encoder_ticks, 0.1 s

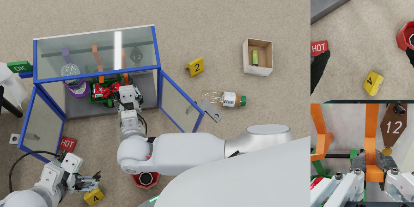R joints -27 84 -54 70 50 14 73, 562 44 224, 95 -11 -29, -12 -99 0, 14. L joints -32 -18 121 -118 -67 1 -15, 316 227 201, 43 -38 -82, -67 -75 0, 100. Camera 103 66 1172, 34 -9 -94, -25 -97 0
1746,3003,1431,2843,2617,2207,2879,14,1689,1843,3427,708,1286,2058,1874,100

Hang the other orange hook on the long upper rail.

1750,3005,1436,2836,2622,2206,2870,0,1689,1844,3427,709,1287,2058,1874,101
